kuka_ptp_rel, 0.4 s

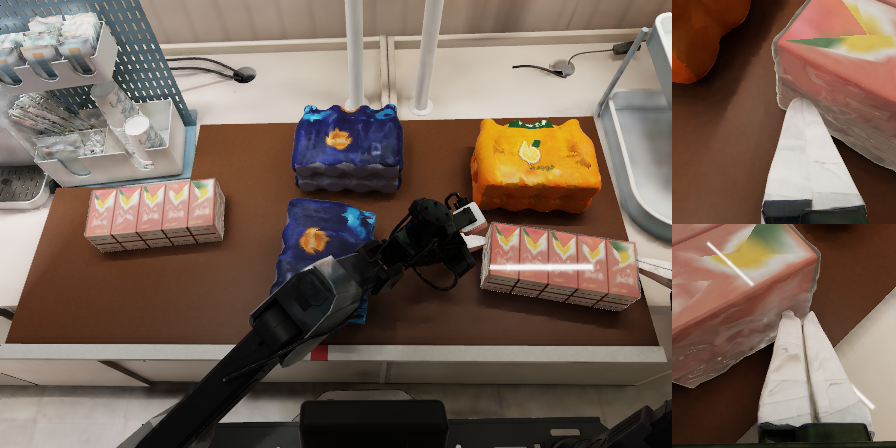R joints -52 135 -74 42 61 -106, 328 -486 69, 62 63 -46, 72 -70 1, 0. L joints -51 159 -116 -14 -18 7, 382 -222 66, 30 -82 -49, -94 -34 0, 0. Camera -23 3 908, 47 4 -88, -1 -100 -6

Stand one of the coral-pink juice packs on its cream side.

R: PTP_REL {A1 5.92, A2 3.44, A3 -8.88, A4 3.55, A5 3.53, A6 2.12}
L: PTP_REL {A1 3.60, A2 -4.17, A3 7.07, A4 -4.62, A5 -6.36, A6 4.61}
